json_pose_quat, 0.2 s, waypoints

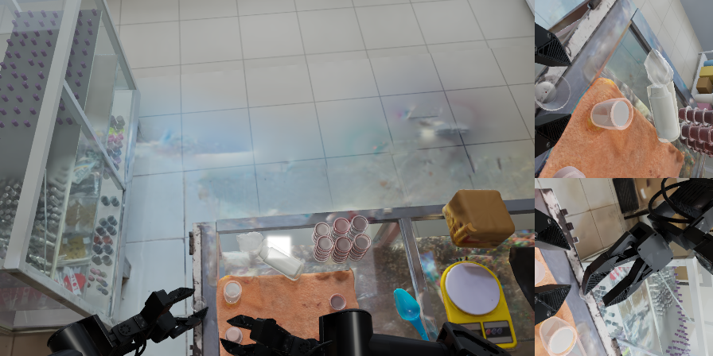R 269 123 106, 27 76 -59, 94 -33 0, 39. L 358 217 36, 50 -59 -64, -77 -64 -1, 55. Camera 75 42 1258, 48 0 -88, 1 -100 1
{"right": {"position": [0.269, 0.123, 0.106], "rotation": [0.261, -0.727, -0.514, -0.373], "gripper": 0.039}, "left": {"position": [0.358, 0.217, 0.036], "rotation": [0.176, 0.819, -0.384, 0.389], "gripper": 0.055}}

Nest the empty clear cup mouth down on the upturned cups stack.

{"right": {"gripper": 0.038}, "left": {"position": [0.356, 0.214, 0.032], "rotation": [0.178, 0.820, -0.385, 0.384], "gripper": 0.054}}
